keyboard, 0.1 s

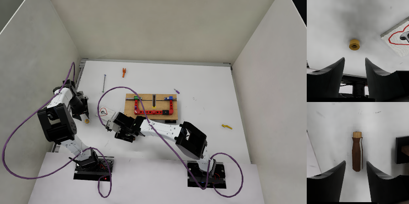R -148 925 274, -49 87 7, 16 1 99, 43. L -418 927 389, 0 100 -1, 95 0 31, 42. Camera 984, 0 88 47, 100 0 0

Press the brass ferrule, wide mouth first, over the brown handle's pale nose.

-
